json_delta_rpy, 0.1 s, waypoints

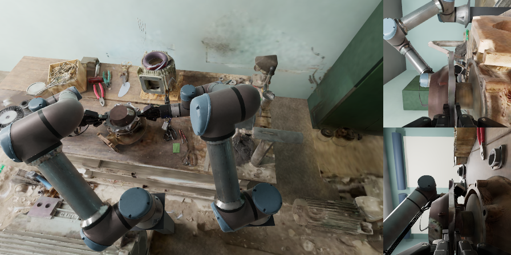R 459 303 141, -9 100 0, 0 0 -100, 10. L 447 479 139, 5 -100 1, 0 -1 -100, 10. Camera -160 26 1009, 52 0 -85, -3 -100 -2

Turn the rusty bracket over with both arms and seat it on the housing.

{"right": {"position": {"x": -2.1, "y": 0.0, "z": -4.1}, "rotation": {"roll": 0.0, "pitch": -0.1, "yaw": -0.2}, "grip": 0.00}, "left": {"position": {"x": 0.0, "y": 0.0, "z": -2.1}, "rotation": {"roll": 0.4, "pitch": 0.0, "yaw": 0.4}, "grip": 0.00}}
